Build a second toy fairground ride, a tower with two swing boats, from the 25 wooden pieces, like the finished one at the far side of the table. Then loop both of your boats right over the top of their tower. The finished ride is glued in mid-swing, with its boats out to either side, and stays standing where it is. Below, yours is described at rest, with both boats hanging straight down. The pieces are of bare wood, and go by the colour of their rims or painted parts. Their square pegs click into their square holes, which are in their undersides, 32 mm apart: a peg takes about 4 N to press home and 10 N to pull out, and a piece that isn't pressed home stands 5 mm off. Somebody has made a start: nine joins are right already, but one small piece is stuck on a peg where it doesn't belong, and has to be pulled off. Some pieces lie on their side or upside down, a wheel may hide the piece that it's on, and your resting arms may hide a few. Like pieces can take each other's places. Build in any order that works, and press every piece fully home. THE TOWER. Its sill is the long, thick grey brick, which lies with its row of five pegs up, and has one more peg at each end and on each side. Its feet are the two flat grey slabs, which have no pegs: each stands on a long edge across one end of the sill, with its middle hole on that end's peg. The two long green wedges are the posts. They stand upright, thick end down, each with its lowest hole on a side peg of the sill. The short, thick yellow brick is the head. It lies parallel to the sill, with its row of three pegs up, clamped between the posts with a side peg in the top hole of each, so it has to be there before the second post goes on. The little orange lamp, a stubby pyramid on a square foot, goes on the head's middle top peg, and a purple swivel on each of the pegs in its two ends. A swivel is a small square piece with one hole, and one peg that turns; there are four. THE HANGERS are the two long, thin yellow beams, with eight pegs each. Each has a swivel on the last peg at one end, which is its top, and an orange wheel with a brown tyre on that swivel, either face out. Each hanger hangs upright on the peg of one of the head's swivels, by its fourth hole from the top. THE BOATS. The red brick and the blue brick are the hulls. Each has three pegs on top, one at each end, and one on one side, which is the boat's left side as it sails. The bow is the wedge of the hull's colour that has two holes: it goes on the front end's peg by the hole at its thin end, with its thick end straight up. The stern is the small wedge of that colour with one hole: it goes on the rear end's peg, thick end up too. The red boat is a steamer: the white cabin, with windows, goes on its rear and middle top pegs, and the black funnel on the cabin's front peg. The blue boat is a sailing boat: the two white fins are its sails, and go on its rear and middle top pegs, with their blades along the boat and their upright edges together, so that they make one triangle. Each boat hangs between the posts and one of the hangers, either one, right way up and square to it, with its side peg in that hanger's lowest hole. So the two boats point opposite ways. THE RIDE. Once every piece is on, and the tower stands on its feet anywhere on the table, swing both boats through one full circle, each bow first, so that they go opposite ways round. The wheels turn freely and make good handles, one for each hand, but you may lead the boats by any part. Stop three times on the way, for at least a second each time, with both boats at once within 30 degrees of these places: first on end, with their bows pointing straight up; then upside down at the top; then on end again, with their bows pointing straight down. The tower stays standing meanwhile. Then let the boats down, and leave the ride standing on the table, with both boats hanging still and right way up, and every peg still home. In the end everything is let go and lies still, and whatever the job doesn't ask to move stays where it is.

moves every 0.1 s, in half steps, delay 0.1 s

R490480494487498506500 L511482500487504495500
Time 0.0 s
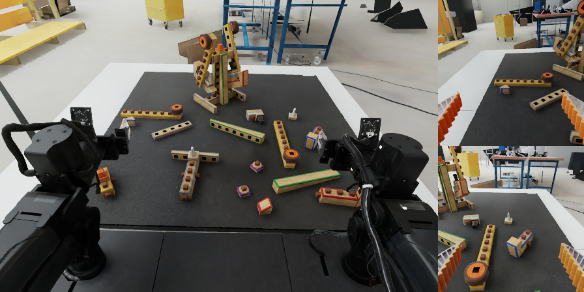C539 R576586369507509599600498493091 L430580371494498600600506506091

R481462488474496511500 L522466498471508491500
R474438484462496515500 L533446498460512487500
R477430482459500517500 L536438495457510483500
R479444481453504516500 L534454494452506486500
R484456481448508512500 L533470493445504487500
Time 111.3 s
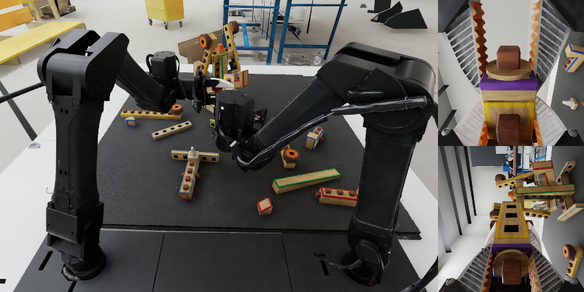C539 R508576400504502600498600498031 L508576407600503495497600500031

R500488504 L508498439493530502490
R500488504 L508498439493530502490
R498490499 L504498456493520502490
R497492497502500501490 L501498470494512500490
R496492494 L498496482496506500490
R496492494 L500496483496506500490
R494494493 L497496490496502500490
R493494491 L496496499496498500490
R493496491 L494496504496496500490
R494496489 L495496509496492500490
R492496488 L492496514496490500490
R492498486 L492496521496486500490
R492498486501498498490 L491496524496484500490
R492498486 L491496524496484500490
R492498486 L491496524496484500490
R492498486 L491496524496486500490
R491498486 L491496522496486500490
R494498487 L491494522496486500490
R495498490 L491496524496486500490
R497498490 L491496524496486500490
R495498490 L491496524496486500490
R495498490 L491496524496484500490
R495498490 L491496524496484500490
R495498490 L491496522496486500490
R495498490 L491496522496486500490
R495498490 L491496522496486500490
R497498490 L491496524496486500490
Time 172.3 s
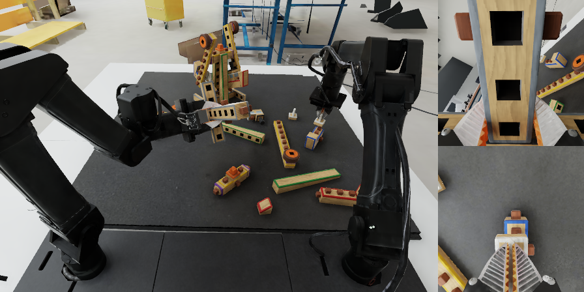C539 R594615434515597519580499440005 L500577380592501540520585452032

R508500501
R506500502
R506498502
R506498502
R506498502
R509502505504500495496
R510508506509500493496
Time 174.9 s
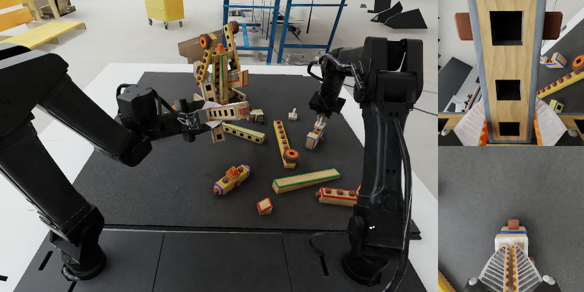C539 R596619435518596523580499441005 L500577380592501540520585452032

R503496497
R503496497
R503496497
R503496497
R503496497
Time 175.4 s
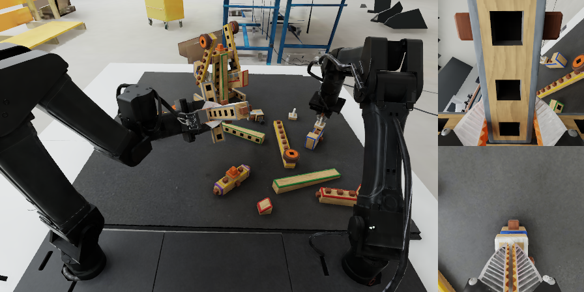C539 R596619435518596523580499441005 L500577380592501540520585452032

R503494497
R503494499
R503492499
R504490500503502499496
R504490500
R504490500
R503490499
R503490499
R503492499
R503492499
R503492499
R503490499
R503492499
R503492499
R503492499
R503492499
R503492499
R503492499
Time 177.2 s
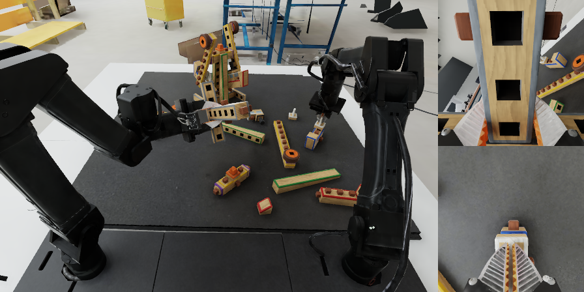C539 R596619435518595523580499440005 L500577380592501540520585452032

R503492499
R503492499
R502492501
R500492500
R500492500
R500492500
R500492500
R499492502
R499492502
R499492502
R497492503
R496492505
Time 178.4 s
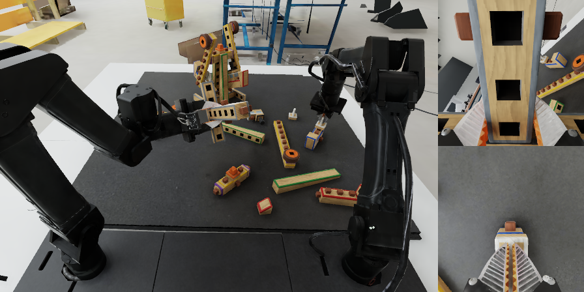C539 R597619435519595523580498440005 L500577380592501540520585452032

R496492505
R485498499499498504496
R478504496495496507496
R473508492495496509496
R473508492495496509496
R469512490494496510496
R466516487491494512496
R465518486491494513496
R460522482490494515496
R457526479487494517496
R457526479487494517496
R457526479487494517496
R457526479487494517496
R457526479487494517496
R459526480487494517496
R462524481489494513496
R469522486489496511496
R481516495495498507496
R487512499498498506496
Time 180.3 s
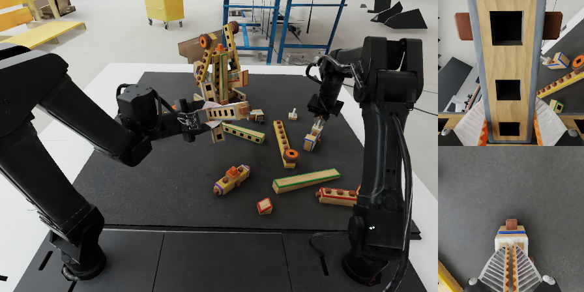C539 R593621433514597519581500442005 L500577380592501540520585452032

R487512499498498506496
R487512499498498506496
R487512499498498506496
R487512499498498506496
R487512499496498505496
R489512500
R489512500
R489512500
R489512500
R489512500
R491512501
R491512501
R491512501
R491512501
R491512501
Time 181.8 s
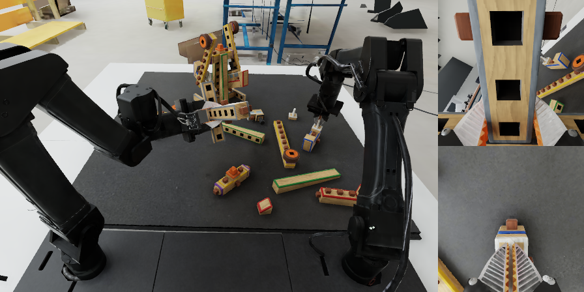C539 R593621433514597519581500442005 L500577380592501540520585452032

R492510499
R492510499
R492510499
R492508499
R505504508506502496496
R513500516510504491496
R522496521513506488496
R522496521513506488496
R527492523515506484496
R530490527515508482496
R536488529519508479496
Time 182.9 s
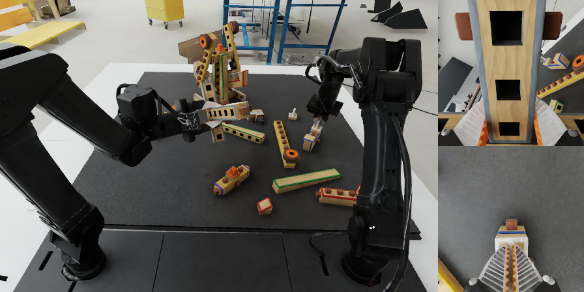C539 R592622433513597518581500442005 L500577380592501540520585452032

R539486532521508478496
R544482536524510477496
R549478540524510477496
R548478538523510479496
R550478538523510479496
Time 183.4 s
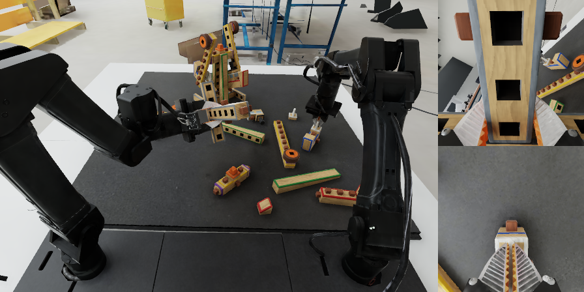C539 R592622433516597519581498442005 L500577380592501540520585452032

R548476538523510479496
R548476538523510479496
R550476538522510481496
R550478538522510481496
R550476538522510481496
R550476538522510481496
R544490525515508482496
R540500513511506483496
R536508505506506483496
R536508505506506483496
R535514498504506484496
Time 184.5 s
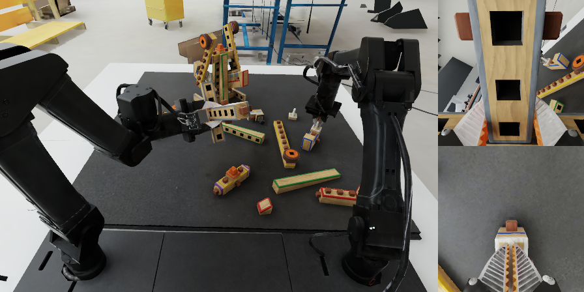C539 R592622433517597519581498442005 L500577380592501540520585452032

R533520493501504485496
R530524490497504486496
R529528486494504487496
R528532483494504487496
R527534480492502488496
R525538475490502488496
R525540475490502488496
R525540475490502488496
R524538477490502488496
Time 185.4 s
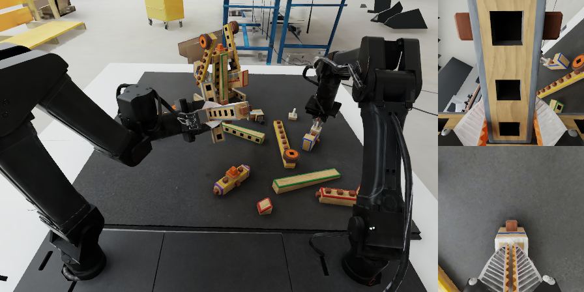C539 R592622433517596520581498442005 L500577380592501540520585452032

R526538478489502489496
R526538476489502489496
R526538478489502489496
R524538477489502489496
R524538477489502489496
R526538478489502489496
R520526482493502491496
R513510488496502494496
R507498494497500497496
R502484501500500500496
R504484500
R504486500
R508486501
R510486502
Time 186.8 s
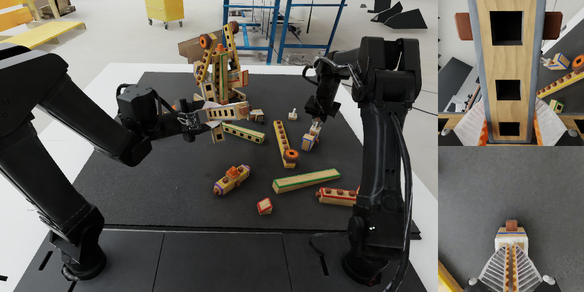C539 R591622432516597519582498442005 L500577380592501540520585452032

R510486502
R510486502
R510486502
R510486502
R510486502
R511486504
R511486504502502494496
R510486506504502495496
R511486511507502494496
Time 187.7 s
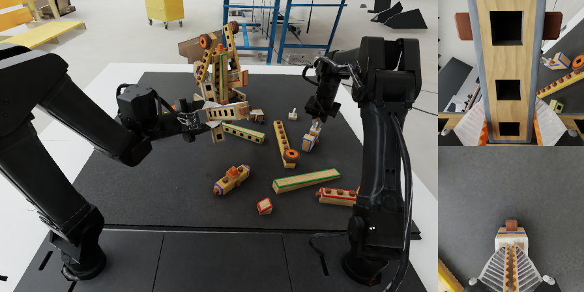C539 R591622431515597517582498442005 L500577380592501540520585452032

R512486513507502494496
R512486513507502494496
R512486513507502494496
R511486515508502495496
R511486515508502495496
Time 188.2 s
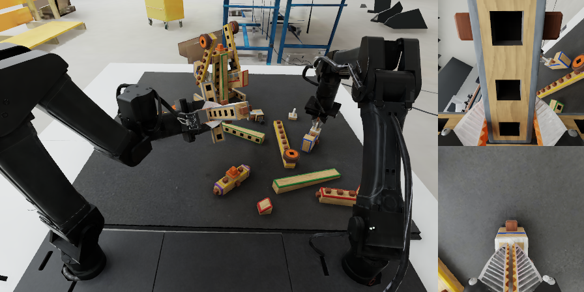C539 R591622431515597517582497442005 L500577380592501540520585452032

R509488514508502495496
R509488514508502495496
R509488514508502497496
R509488514508502497496
R509488514508502495496
R509488514508502495496
R509488514508502495496
R509486514508502497496
R511484515508502497496
R511482515508502497496
R511482517508502497496
R509484514508502497496
R510486512506502496496
R509488510506502496496
R509488510506502496496
R509488510506502496496
R509488510506502496496
R509488510506502496496
R509488510506502496496
R509488510506502496496
R509488510506500496496
R508490507
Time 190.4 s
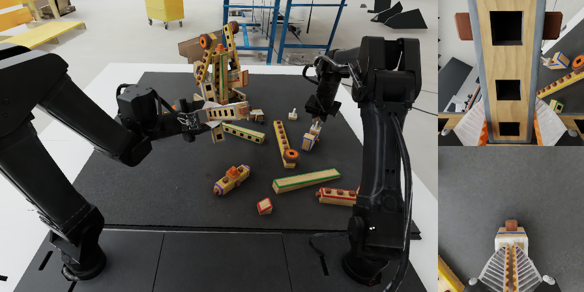C539 R591621432515597518582498442005 L500577380592501540520585452032

R509490505
R506490507
R507490505
R507490505
R506490507
R506490507
R507490505
R507490505
R506490507
R507490505
R506490507
R507490505
R506490507
R507490505
R507496505
R507502505
R505508504
R506512502
R505512498
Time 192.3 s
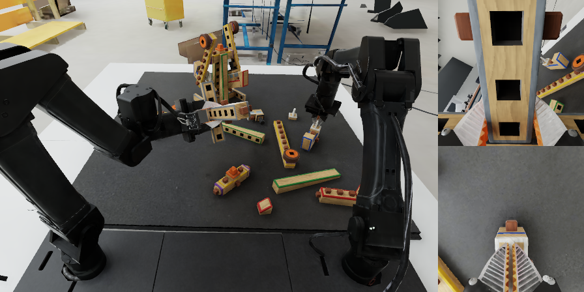C539 R591621433516597520582498442005 L500577380592501540520585452032

R505512493
R505512493
R505512493
R505510493
R505510493
R505510493
R505510493
R505510493
R505510493
R505510493
R505508493
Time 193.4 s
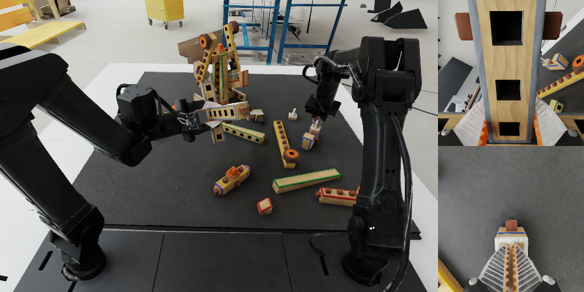C539 R591622433516597520581498442005 L500577380592501540520585452032

R504504495
R503502497
R501504496
R501504496
R501502496
R503504497
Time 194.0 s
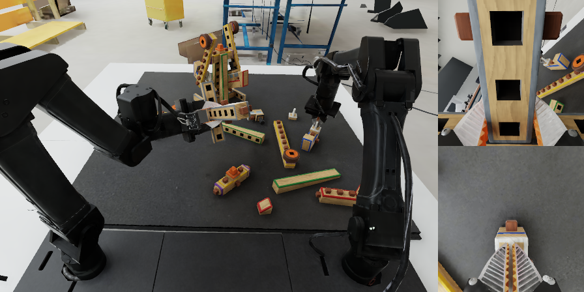C539 R591622433516597520581498442005 L500577380592501540520585452032

R503504497
R503502497
R501502496
R501502496
R503502497
R503502497
R503502497
R501502496498500499540
R501502496498500499540
R501502498498500499539
R501502498498500499513
R501502498498500499507
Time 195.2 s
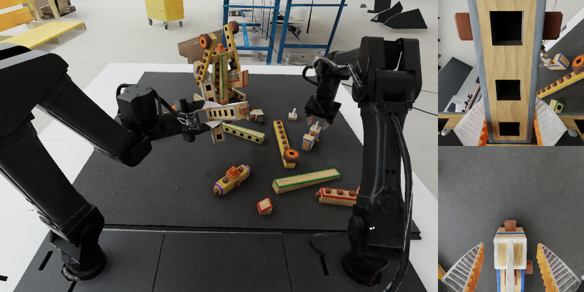C539 R592622432517597520581498442053 L500577380592501540520585452032

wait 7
R495476496
R491450495501498503500
R478436519509488499500
R466422545517478496500
R454434570524468494500
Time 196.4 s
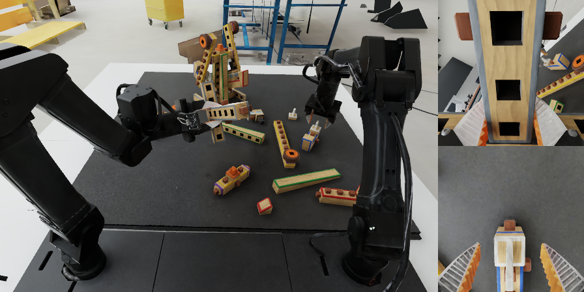C539 R591620434517596521582497443056 L500577380592501540520585452032

R449454581524460492500
R462480567520466493500
R466502573518466492500
R464520576518468492500
R461520579520468493500
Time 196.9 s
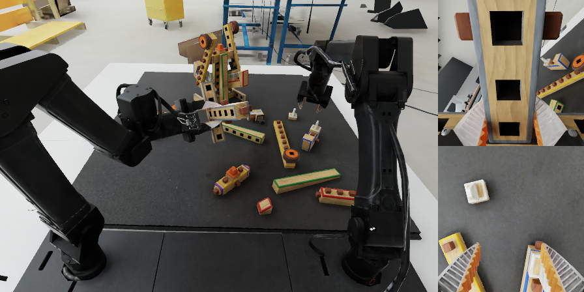C539 R585612445517592535591499458056 L500577380592501540520585452032

R464522572517472494500
R473518565517478496500
R480518557516484498500
R484518547513486499500
R482516542511488498500
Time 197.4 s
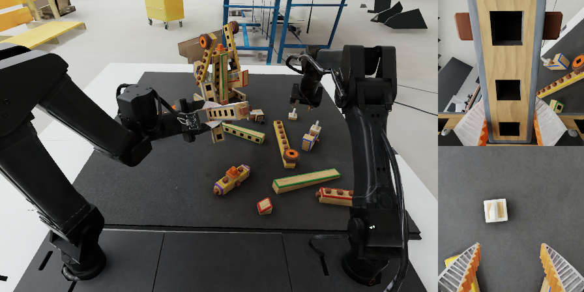C539 R581617454516589543595498469056 L500577380592501540520585452032

R482512540511488500500
R481510538511488500500
R482510536509490499500
R480512535508490501500
R481510533508490501500
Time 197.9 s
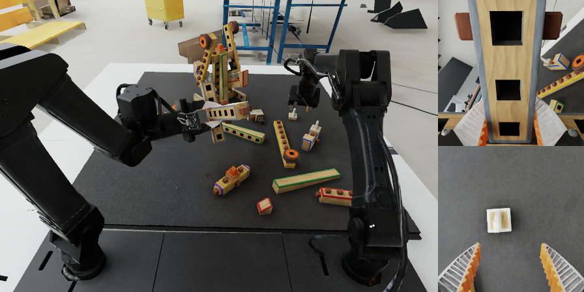C539 R581620457516588545596497472056 L500577380592501540520586452032

R482508525508492501500
R484504520508492501500
R484502520507492503500
R483504515506494502500
R484506513504494501500
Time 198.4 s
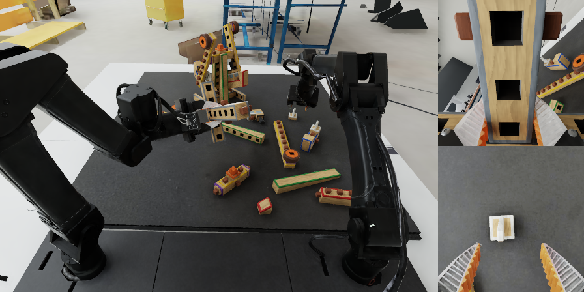C539 R580620459516587547596497473056 L500577380592501540520586452032

R484506513504494501500
R484506513504494501500
R484506513504494501500
R484506513504494501500
R484504513504494501500
R489502511503496503500
R495498509
R497494507
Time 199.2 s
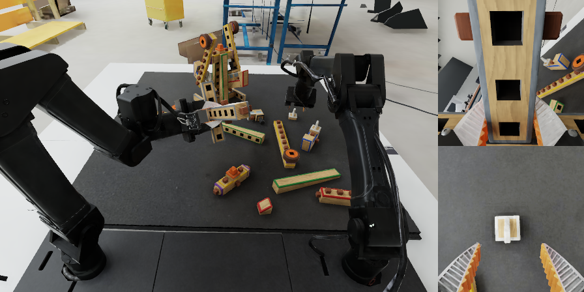C539 R579622460515587547597497475056 L500577380592501540520586452032

R497496507
R498498506
R497500503
R497500503
R497500503
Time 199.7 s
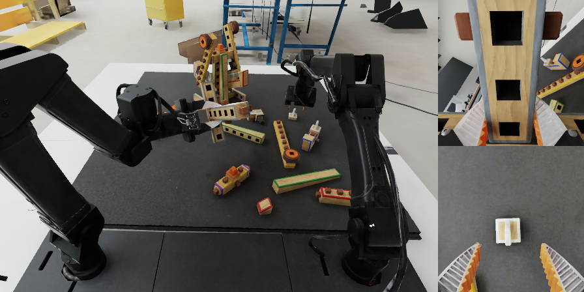C539 R579621461515586548597497475056 L500577380592501540520586452032

R497500503
R497500503
R497500503
hold
R499500504501498503464
R499500504502496501464
R500502506502496501480
R500502506504496501500
R502506507
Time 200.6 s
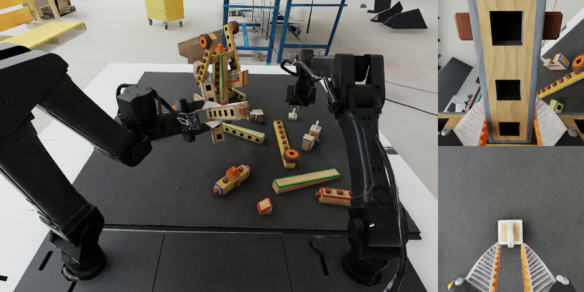C539 R578621461514586549597497476021 L500577380592501540520586452032

R502510507
R504512501
R504510500
R504506500
R504504500
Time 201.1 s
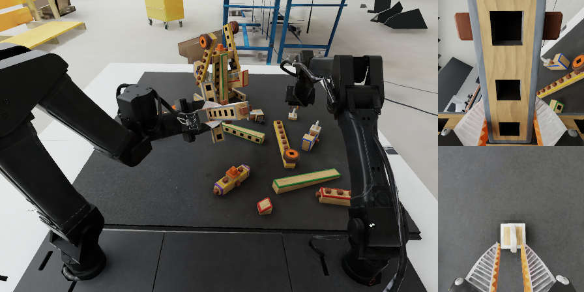C539 R578622462513586550597498478021 L500577380592501540520586452032

R503504499
R504504500
R504504500
R504504500
R504502500
R504502500
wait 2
R505510504
R508518507
R508526514
R509528514
R509520514
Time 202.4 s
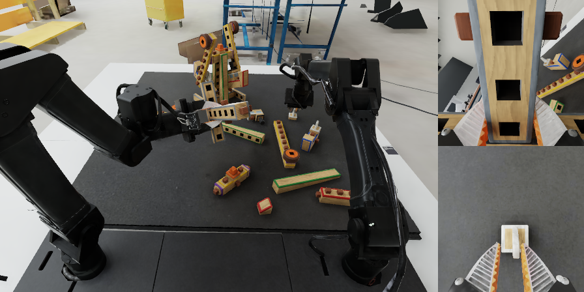C539 R577625464513586550598498478021 L500577380592501540520586452032

R510514512
R510508512
R510508512
R511510511
R510512506
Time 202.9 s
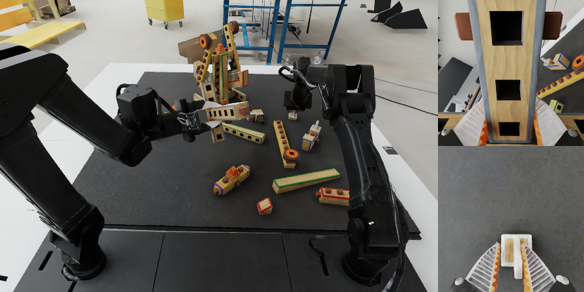C539 R578629466512585550598498479021 L500577380592501540520586452032

R509512504
R510506502
R508502501
R509500499
R510500497
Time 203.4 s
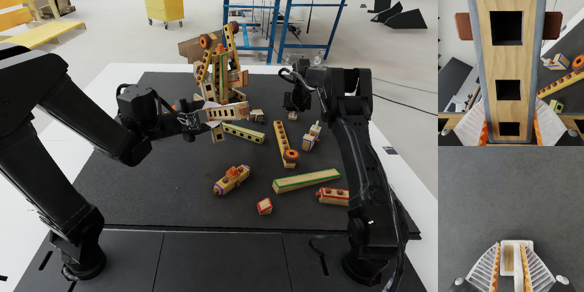C539 R578630467512585551598498479021 L500577380592501540520586452032

R508500497
R508502497
R508502497
R508502497
R508500497
R508500497
R508502497
R507502494
R507504494
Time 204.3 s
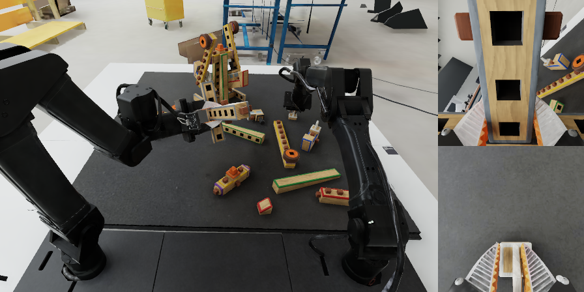C539 R579630468513585551598499478021 L500577380592501540520586452032

R505504493
R505504493
R505504493
R505504493
R505504493
R505504493
R505504493
R505504493
R504504495
R502504494
R500504494
R500504494
R500504494
R500504494
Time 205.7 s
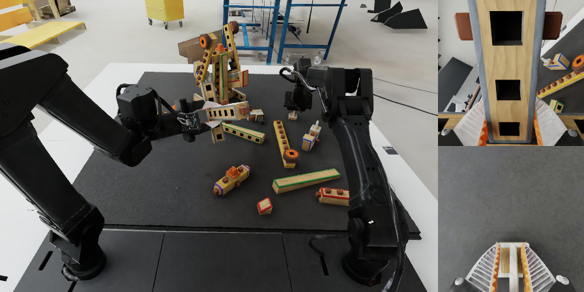C539 R579630468513585551598499478021 L500577380592501540520586452032

R502504494
R500504494
R500504494
R500504494
R500504494
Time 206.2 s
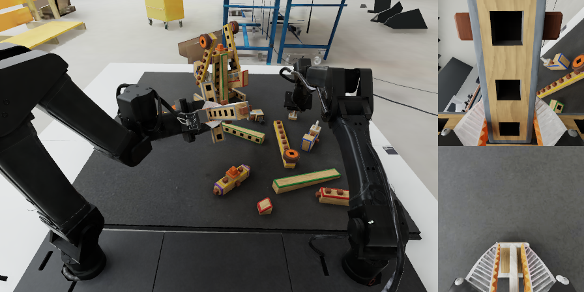C539 R579630468513585551598499478021 L500577380592501540520586452032

R500504494
R500504494
R500504494
R501502496
R501502496
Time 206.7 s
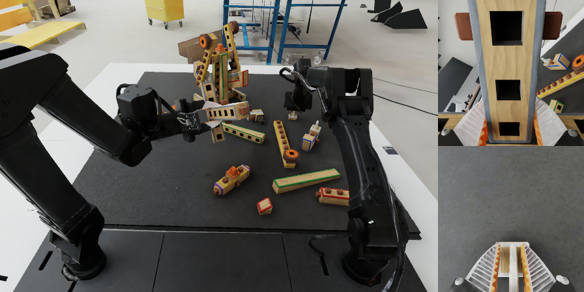C539 R579630468513585551598499478021 L500577380592501540520586452032

R501500496
hold
hold
R501500496497500501480 L482496525493490502490
R501500496497500501480 L464492550483480504490
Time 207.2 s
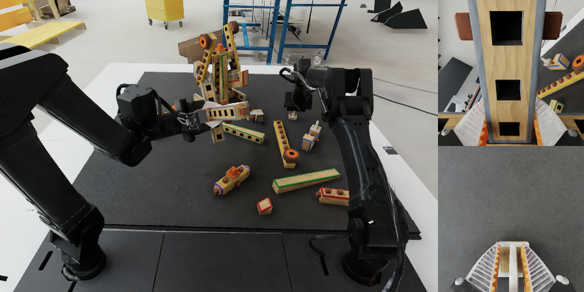C539 R579630467513585551598499478014 L500577380592501540520585452032

R501500496497500501494 L459490555481478504490
L452482563477472504490
L445486565471468504490
L451494556471472504490
L440494556469468503490
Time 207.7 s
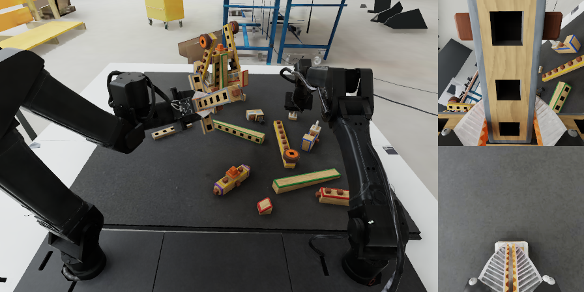C539 R579630467513585551598499478005 L492574389585507552525582449031

L434496554465466502490
L442494544470470501490
L435486541470468501490
L426486536468466500490
L435488529472472500490
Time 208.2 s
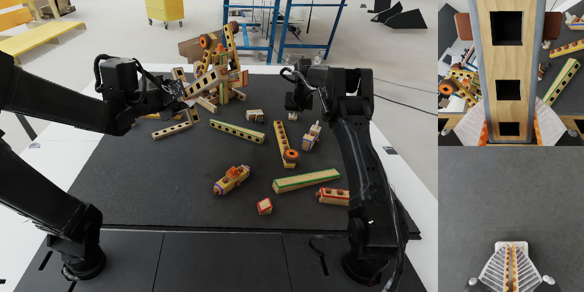C539 R579630467512586549598499478005 L481572397575517564533575442031

R500480506 L429486522472468500490
R499458508 L425488516468468499490
R499458508 L435488513473472498490
R490450498 L427480506473468498490
R480454490 L423482498470466499490
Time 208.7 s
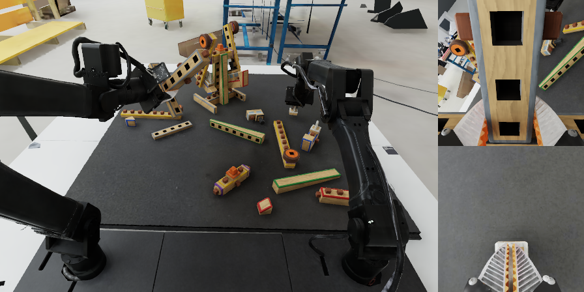C539 R579624469512585551598499478005 L467569401561527574544567440031

R479464488 L435484496475472499490
R461458485497504501496 L432480489475470497490
R436462477497506503496 L428486481471468497490
R429462477497508503496 L433488479474470496490
R420448474499510504496 L430480471475468497490
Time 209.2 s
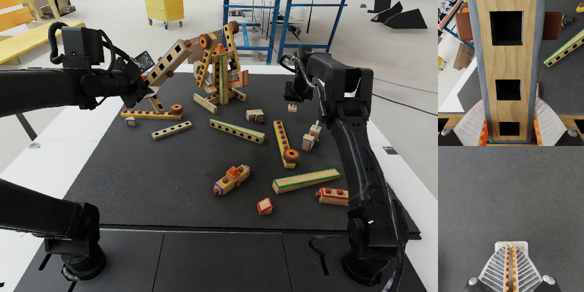C539 R575620466511587548598500478005 L454566400547537580554559440031

R425434473501512503496 L429482462474468496490
R444426478504514500496 L437484463475470497490
R443414476507516498496 L441484458476470495490
R439402474509518499496 L444488451474470494490
R437396474511518500496 L442488445474470494490
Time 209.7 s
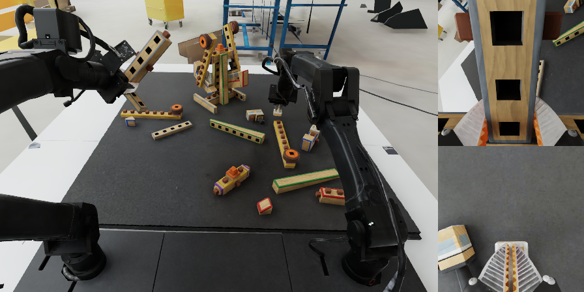C539 R560621461508591541597502477005 L443563394533547582565552444031

R431400467511518500496 L444486440476468495490
R433406462509518499496 L450486434476470495490
R434414455507518498496 L452490430474470494490
R460430465506516496496 L464494448479476494490
R460440459504518495496 L468496443479476494490
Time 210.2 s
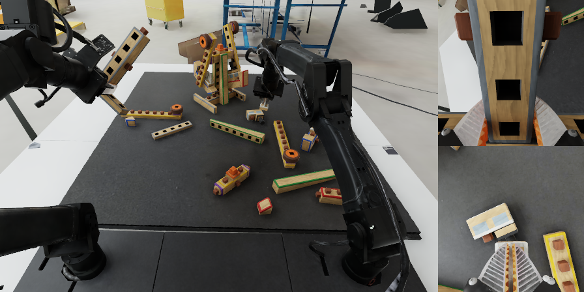C539 R544612455507590542596505473005 L433560384519556581575545451031

R458442454504518495496 L469500435479474494490
R450436446506520496496 L462492421478470496490
R458434458508516497496 L472490438484476496490
R454434457510516497496 L476492433482476495490
R458440454508518497496 L479500426479476494490
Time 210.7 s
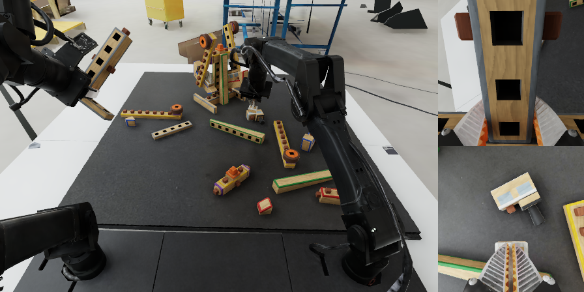C539 R532610447509592539595504469005 L427559373509562578581540458032

R451442443507518494496 L474500411475470493490
R465444457508516495496 L482496429481476495490
R462446449508516495496 L493502452485486494490
R463450445507518494496 L499506474489492496490
R458450437507518494496 L498506484493494497490
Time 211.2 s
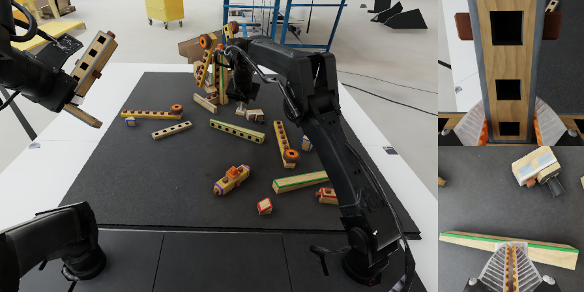C539 R521608439510592537594504465005 L424557363501568573586536465032

R469450452508516495496 L498500489495494496490
R470452445509516493496 L499498491497496497490
R470454444509518493496 L499498491497496497490
R466458433510518491496 L499498491
R475458448511516494496 L499498491
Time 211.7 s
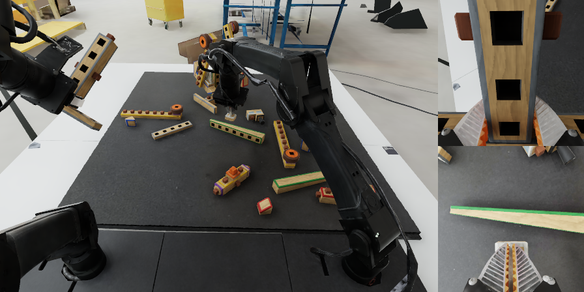C539 R511608430513593535592502460005 L424558362501569572587536465032

R475462443511516494496 L499498491
R477464442512518492496 L498498493497496497490
R470466433512518492496 L498498493497496497490
R483462450514514492496 L500496494
R481466443514514492496 L500496494
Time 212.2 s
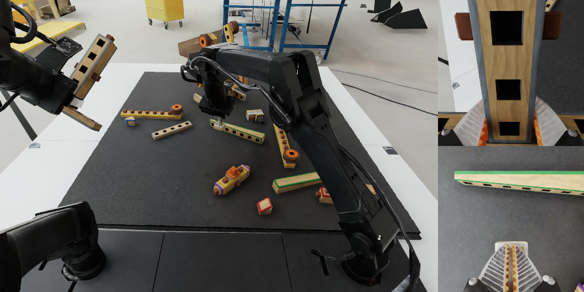C539 R501610418516593534590500456005 L424558362500569572587535465032

R484470440514516492496 L500496496
R476472433516518491496 L500494496
R486468452516514493496 L500494496
R485470445518514492496 L500494496
R491476441516514491496 L500494496
